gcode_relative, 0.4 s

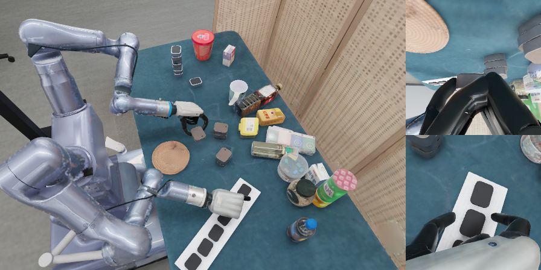R 447 -284 62, 45 33 -83, 78 -59 20, 52, tips 8 91 124, -2 133 145, -13 80 91, -31 83 85, -46 81 73. L 394 -3 105, 11 -67 -73, 99 15 0, 46, tips 13 92 121, 31 131 139, 33 73 86, 42 80 64, 58 79 56. Camera 252 -503 907, 17 50 -85, 95 -32 0

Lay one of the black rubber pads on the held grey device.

T1 G91 G1 X22.5 Y6.9 Z-11.3 A4.4 B2.7 C-7.8 S59.4
T2 G91 G1 X4.5 Y-2.2 Z0.3 A-0.1 B-0.2 C6.3 S26.5
